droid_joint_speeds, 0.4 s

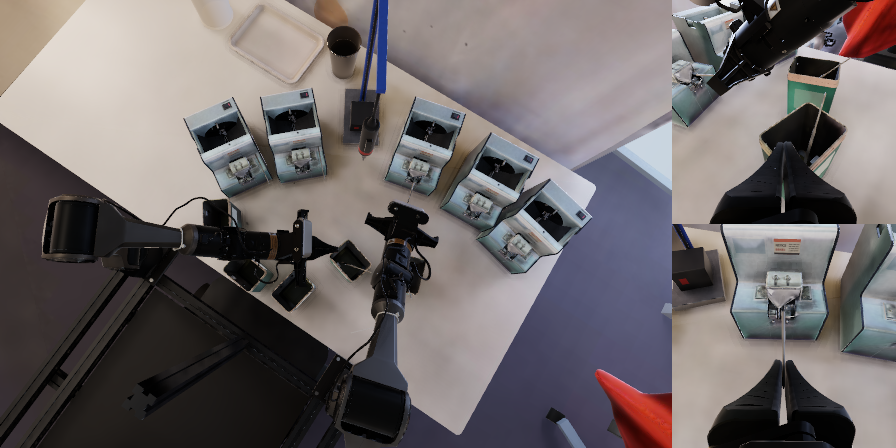R joints 20 98 -47 18 -6 -15, 420 -180 116, 75 18 -64, 23 -97 0, 2. L joints -57 96 -44 0 -20 1, 247 -86 148, 48 -74 -47, -84 -54 -3, 0. Camera 171 -138 989, 15 9 -98, 55 -84 1

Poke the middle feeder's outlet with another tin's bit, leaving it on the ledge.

[0.00, 0.00, 0.00, -0.04, 0.01, 0.02, 1.00, 0.01, 0.00, 0.00, 0.04, 0.00, -0.03, 1.00]
